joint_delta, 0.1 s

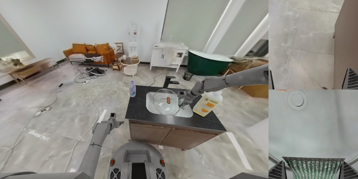R joints 53 -54 -153 -80 44 -14 19, 580 -460 -17, 33 -4 -94, 91 -24 33, 90. L joints 66 0 1 -103 -1 56 -1, 447 212 -182, 51 -3 -86, -1 -100 3, 119. Base. Camera 52 26 640, 75 0 -66, 0 -100 0

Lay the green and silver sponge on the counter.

R499502502503500501504494 B500500500
